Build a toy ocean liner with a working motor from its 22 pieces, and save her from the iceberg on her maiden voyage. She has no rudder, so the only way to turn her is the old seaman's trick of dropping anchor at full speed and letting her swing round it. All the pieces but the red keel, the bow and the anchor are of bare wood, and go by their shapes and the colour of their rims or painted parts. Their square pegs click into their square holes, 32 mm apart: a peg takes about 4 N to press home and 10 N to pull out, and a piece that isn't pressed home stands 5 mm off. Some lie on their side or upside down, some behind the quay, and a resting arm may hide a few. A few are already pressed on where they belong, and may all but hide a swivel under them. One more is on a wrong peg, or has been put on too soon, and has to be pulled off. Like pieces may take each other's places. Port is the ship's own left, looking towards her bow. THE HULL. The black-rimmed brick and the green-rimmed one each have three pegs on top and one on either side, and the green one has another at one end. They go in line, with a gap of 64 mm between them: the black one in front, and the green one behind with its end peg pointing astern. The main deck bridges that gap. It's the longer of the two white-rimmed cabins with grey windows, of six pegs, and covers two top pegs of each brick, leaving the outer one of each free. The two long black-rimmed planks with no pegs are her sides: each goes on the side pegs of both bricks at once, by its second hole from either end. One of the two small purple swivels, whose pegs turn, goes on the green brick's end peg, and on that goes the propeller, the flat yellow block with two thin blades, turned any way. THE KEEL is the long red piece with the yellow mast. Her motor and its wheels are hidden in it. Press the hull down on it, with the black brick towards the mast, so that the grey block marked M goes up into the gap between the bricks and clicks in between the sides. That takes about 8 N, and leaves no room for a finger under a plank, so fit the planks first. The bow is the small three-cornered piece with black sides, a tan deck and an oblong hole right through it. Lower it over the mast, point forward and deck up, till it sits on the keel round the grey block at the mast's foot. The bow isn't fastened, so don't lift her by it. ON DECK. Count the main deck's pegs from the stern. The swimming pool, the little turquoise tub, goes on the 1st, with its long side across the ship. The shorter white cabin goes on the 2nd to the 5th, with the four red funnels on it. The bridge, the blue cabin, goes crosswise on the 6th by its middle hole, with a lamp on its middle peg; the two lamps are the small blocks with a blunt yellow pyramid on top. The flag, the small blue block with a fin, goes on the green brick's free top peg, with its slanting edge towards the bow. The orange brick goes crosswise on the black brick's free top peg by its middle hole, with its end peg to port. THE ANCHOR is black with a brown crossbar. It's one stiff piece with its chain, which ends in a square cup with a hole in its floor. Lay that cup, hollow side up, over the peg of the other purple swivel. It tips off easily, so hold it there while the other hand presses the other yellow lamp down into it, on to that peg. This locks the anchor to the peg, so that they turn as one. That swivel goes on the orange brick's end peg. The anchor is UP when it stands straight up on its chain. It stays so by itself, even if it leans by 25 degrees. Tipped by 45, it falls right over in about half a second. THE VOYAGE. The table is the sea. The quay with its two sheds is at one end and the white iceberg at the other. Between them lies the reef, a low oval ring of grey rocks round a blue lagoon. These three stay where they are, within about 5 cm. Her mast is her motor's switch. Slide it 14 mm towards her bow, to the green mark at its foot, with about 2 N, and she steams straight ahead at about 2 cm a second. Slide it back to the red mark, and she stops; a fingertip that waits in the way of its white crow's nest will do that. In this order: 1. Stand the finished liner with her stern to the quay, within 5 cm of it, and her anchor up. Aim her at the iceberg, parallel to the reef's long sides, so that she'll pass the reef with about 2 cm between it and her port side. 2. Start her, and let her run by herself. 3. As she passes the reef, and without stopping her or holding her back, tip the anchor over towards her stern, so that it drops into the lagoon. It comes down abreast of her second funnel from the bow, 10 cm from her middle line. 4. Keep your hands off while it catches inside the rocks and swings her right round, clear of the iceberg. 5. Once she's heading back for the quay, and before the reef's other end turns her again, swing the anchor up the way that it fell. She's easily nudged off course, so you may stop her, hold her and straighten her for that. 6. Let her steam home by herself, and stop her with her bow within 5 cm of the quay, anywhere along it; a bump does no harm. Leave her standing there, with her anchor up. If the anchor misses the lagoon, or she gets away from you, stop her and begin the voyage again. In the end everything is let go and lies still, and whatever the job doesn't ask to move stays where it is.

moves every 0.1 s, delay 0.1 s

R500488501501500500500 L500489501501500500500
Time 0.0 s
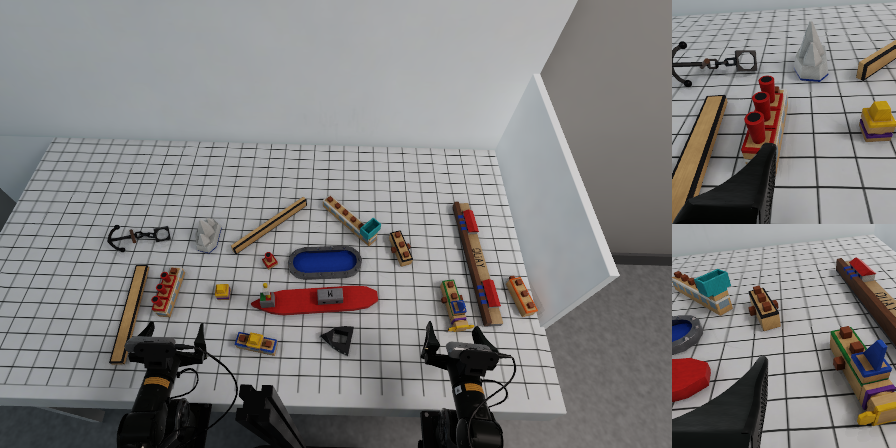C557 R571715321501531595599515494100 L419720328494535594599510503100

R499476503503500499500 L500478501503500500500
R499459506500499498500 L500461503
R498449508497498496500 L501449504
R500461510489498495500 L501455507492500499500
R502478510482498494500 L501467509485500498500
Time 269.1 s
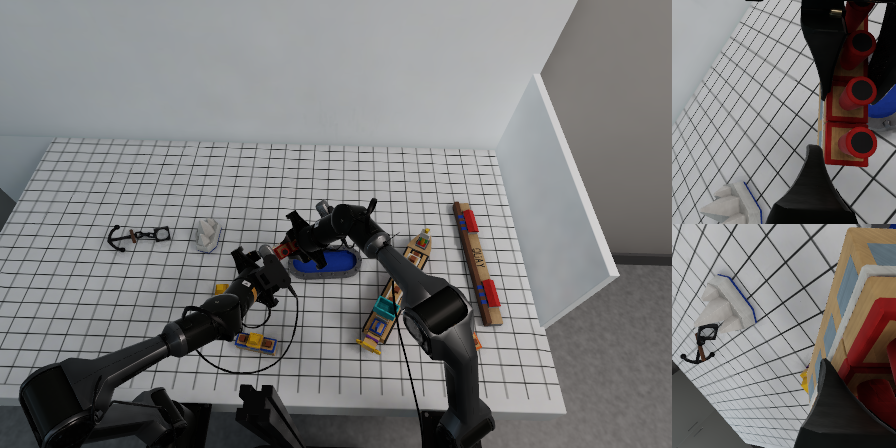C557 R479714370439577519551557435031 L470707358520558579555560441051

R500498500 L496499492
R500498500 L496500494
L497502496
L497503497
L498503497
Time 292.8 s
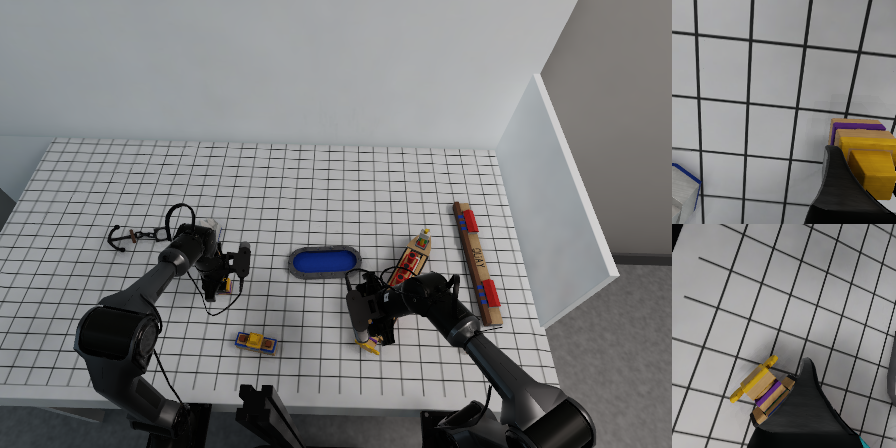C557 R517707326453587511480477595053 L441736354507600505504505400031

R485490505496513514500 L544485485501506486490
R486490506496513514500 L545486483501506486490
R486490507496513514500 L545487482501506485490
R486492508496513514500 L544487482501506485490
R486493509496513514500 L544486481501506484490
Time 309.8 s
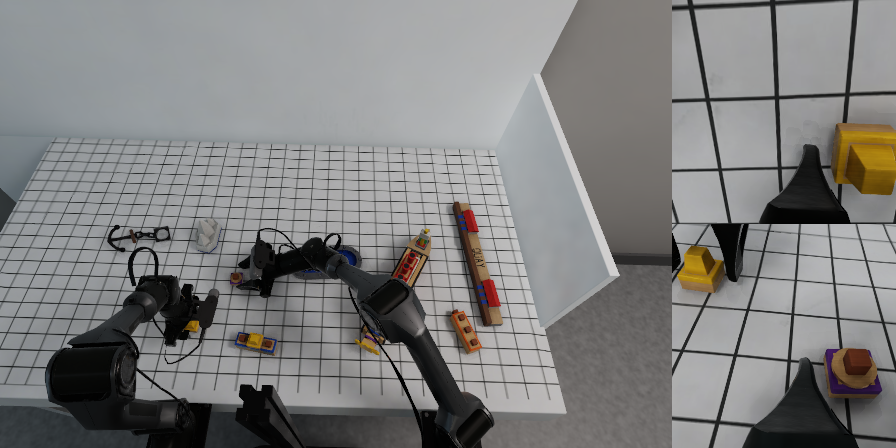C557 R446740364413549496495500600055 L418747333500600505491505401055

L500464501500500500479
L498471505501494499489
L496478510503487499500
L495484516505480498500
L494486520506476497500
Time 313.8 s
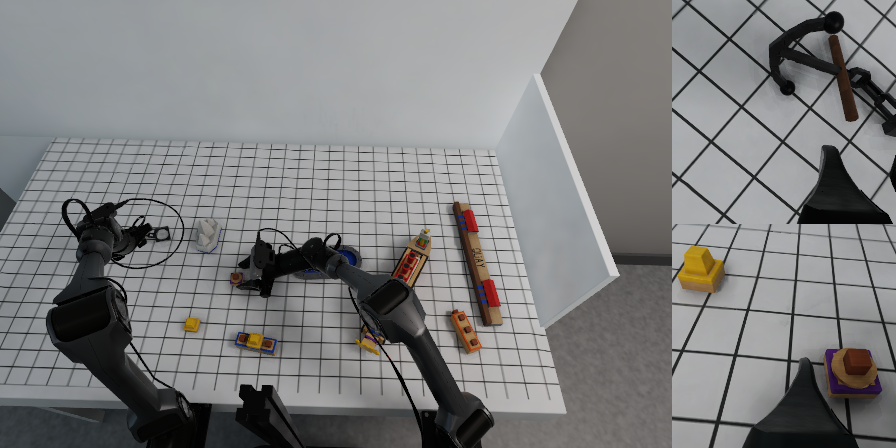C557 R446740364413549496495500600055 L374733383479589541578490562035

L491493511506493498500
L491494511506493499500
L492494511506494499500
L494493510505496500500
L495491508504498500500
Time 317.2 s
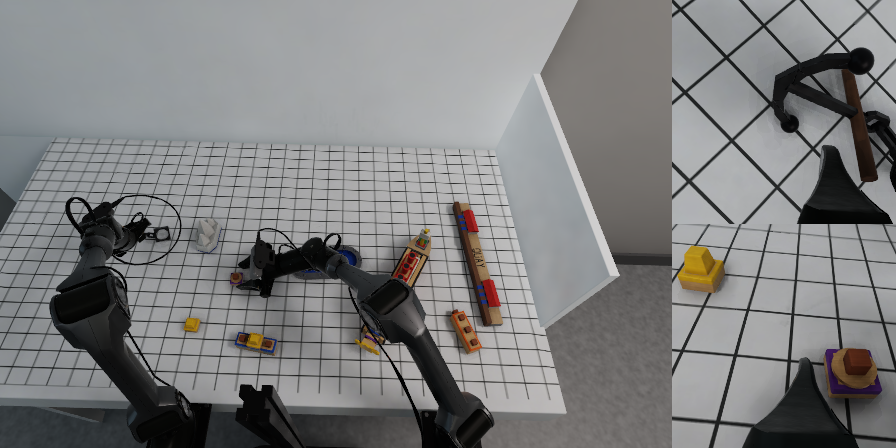C557 R446740364413549496495500600055 L369740391478588543572485568035

L494500514504499501500
L495496512504499501500
L496492510504499501500
L497490508504499501466
L498490508504499501466
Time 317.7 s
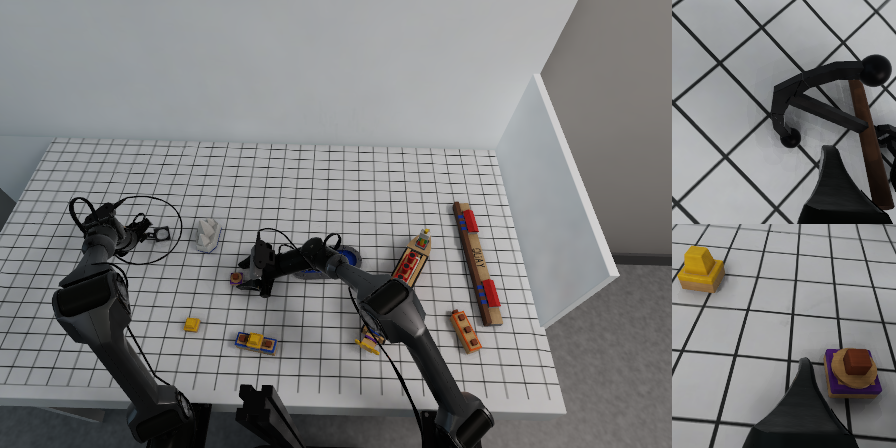C557 R446740364413549496495500600055 L368743393478588543572485568019

L498490508504499501482
L498490507504499501492
L497490507504500501493
L497490507504500501493
L498490507504500501493
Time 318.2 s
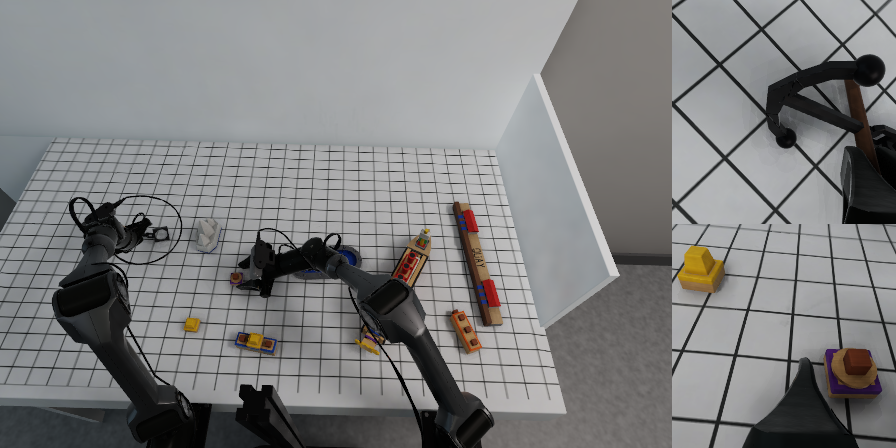C557 R446740364413549496495500600055 L368743393478587543572485568009

L499490507504499500493
L499481507504499500493
L499471507503499500493
L501458509504501502493
L503448510505503503493
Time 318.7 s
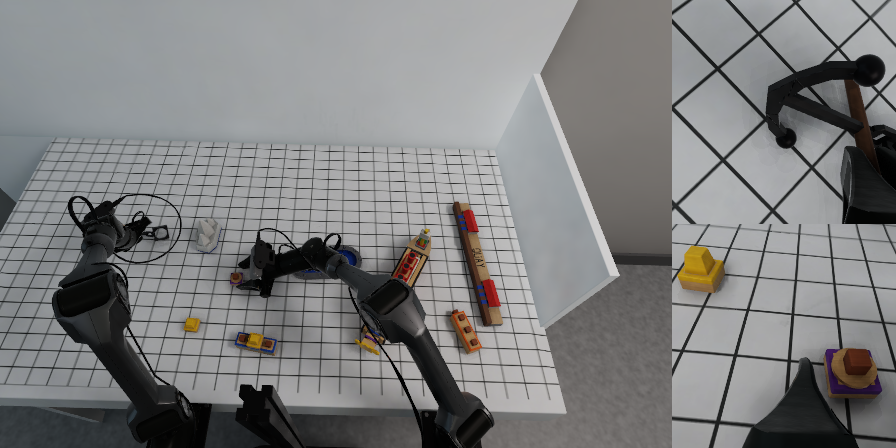C557 R446740364413549496495500600055 L368739394478587544572484567009

L508444513506507504493
L514445515507510506493
L518446516507513507493
L515459513506509504493
L517460511506510504493
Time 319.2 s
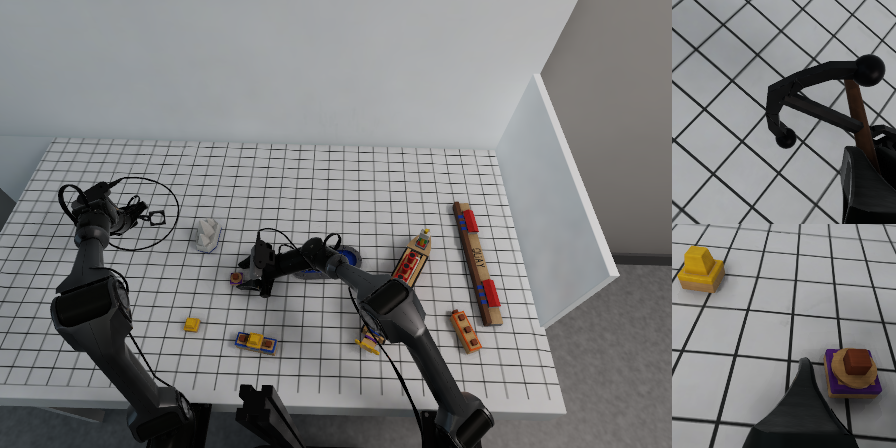C557 R446740364413549496495500600055 L372723398478583551581486558009

L521457511506511505493
L525451512507514506493
L529447512507515507493
L531448510508515507493
L530452508507515507493
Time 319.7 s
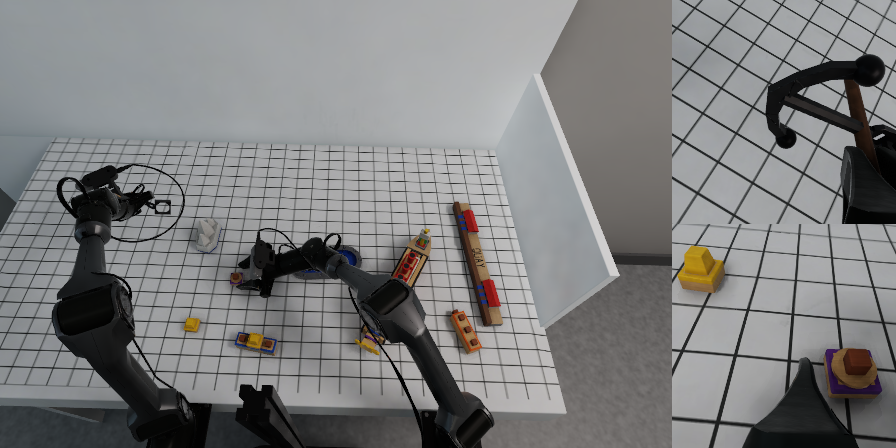C557 R446740364413549496495500600055 L379711401481579558589489544009

L532453506507515507493
L533453505507516507493
L532457503507515506493
L534457502507515507493
L536457500507516507493
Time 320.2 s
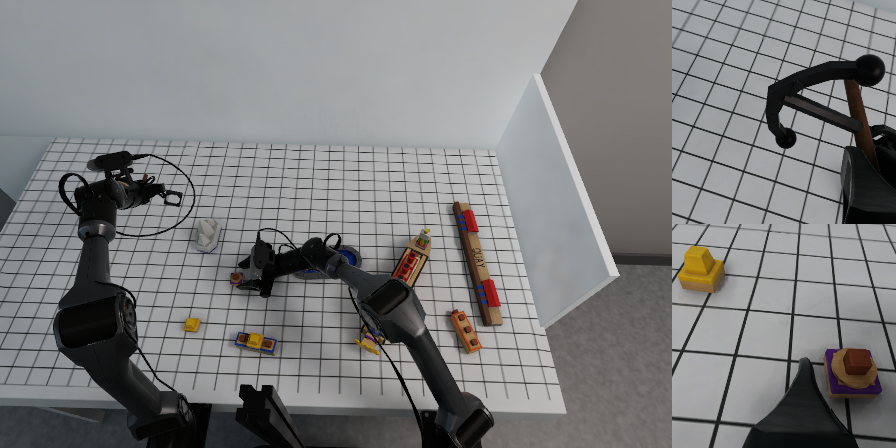C557 R446740364413549496495500600055 L392697403487574566598497522009

L533460500506514507493
L534460498507515507493
L537461496507516507493
L533465495507515506493
L535466493506515507493
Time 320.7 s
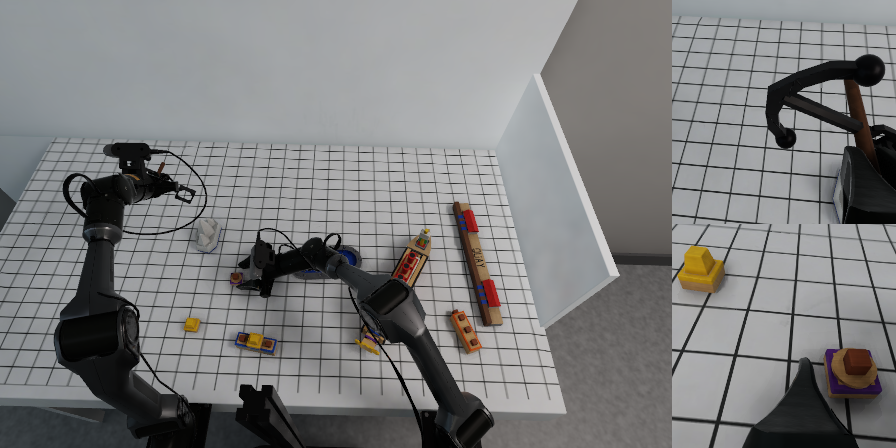C557 R446740364413549496495500600055 L405686402495569572600507501009

L538466491506516507493
L534470492506514506492
L535470490506515507492
L537471488506517507492
L533476488505514505492
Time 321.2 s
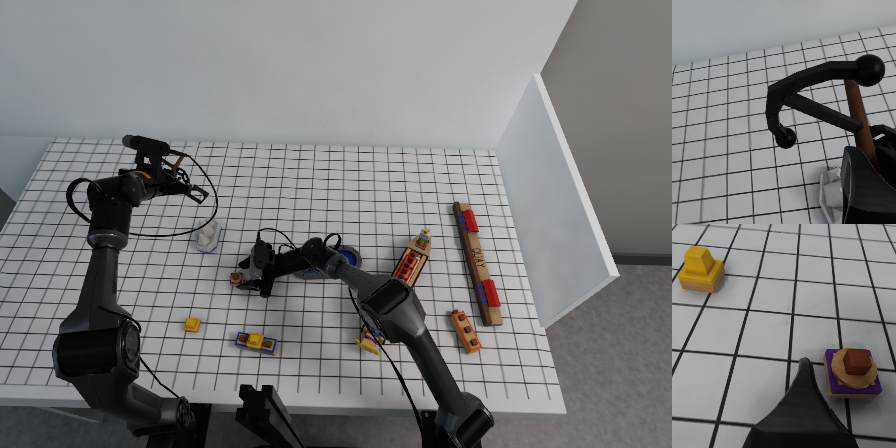C557 R446740364413549496495500600055 L417677399503565576597517481009

L535477486505515506492
L538478483506517507492
L532481485505514505492
L534481483505515506492
L537480481506517506492
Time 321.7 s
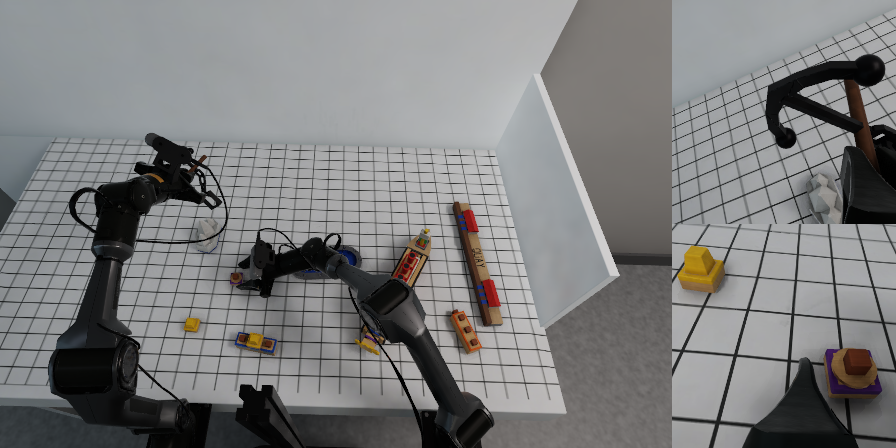C557 R446740364413549496495500600055 L429672394513562578589528463009

L531483484505514505492
L533484481505515506492
L536485478505517507492
L529488482505514505492
L530488479505515506492
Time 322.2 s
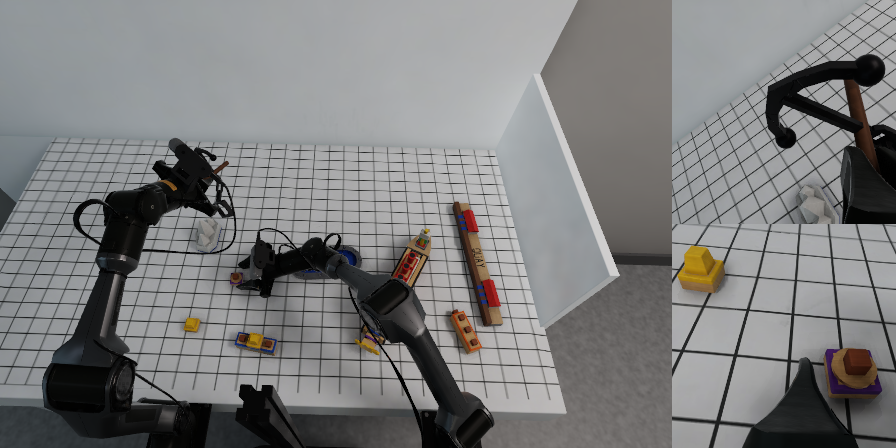C557 R446740364413549496495500600055 L442669387523560577575540447009

L534489476506516506492
L528489481505513504492
L529490479506515505492
L531491476507517506492
L526491480506513504492
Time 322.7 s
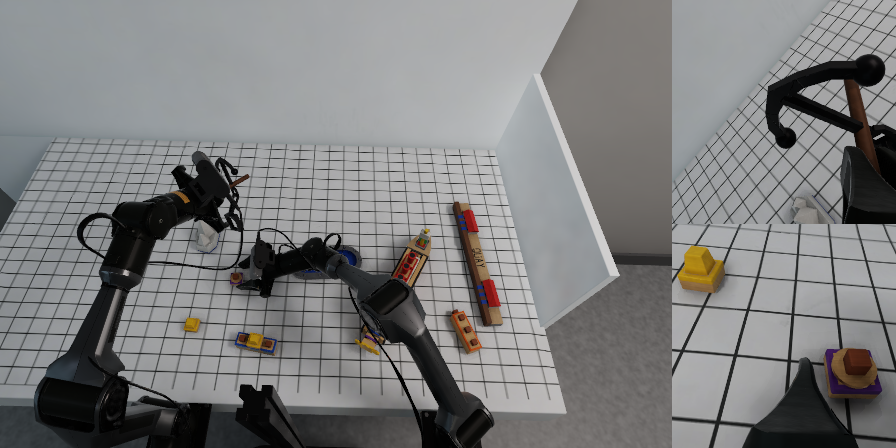C557 R446740364413549496495500600055 L452669378533560573558549435009

L527491479507514504492
L530492476508516505492
L524492480507513504492
L525494478507514504492
L527497475507516504492
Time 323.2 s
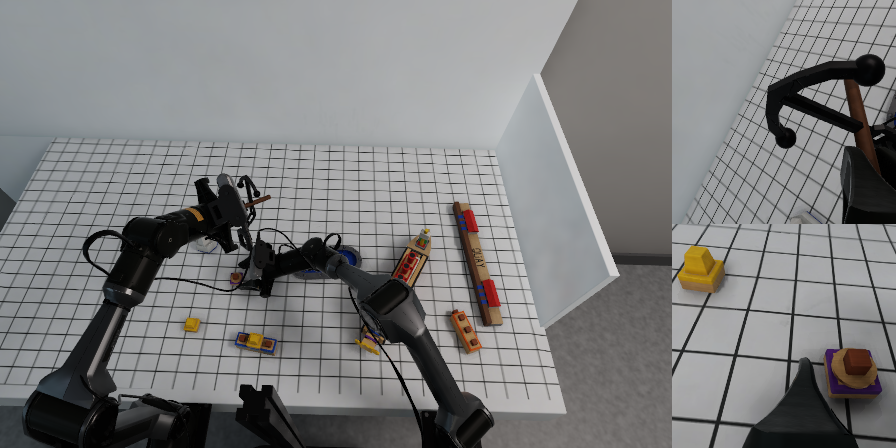C557 R446740364413549496495500600055 L462671369541560569539557428009

L522496479506513503492
L523498477507514503492
L525501474507516504492
L521499478507513503492
L521502476507514503492
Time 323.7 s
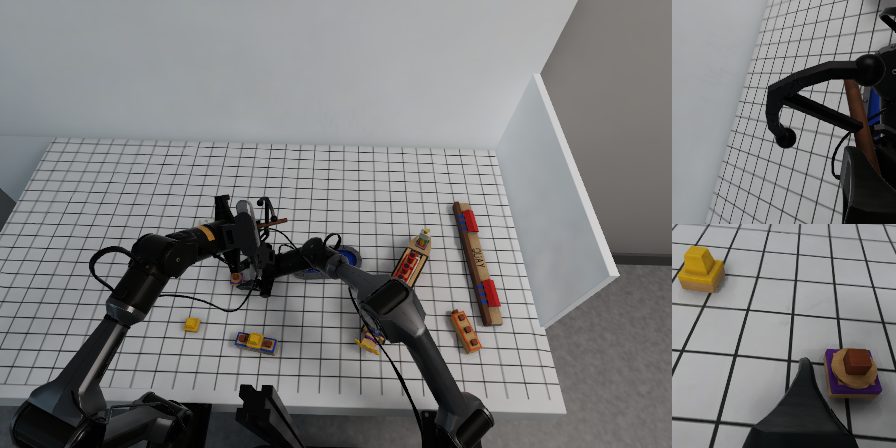C557 R446740364413549496495500600055 L470676359550561562517563425009

L522505473507516504492
L519503477506513503492
L519506476506514503492
L519509473506515503492
L516507476506513502492
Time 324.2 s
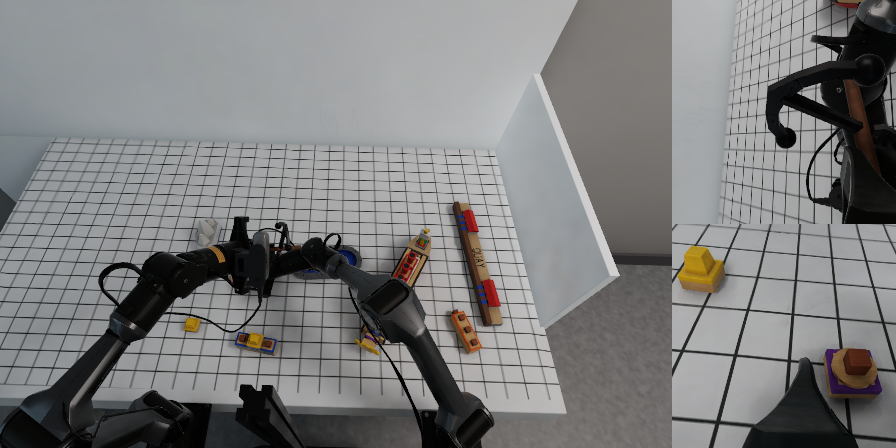C557 R446740364413549496495500600055 L477682349556562555496568427009

L516511475506514502492
L516514474506514503492
L515513475506514503492
L513516475505513502492
L510516477505512502492
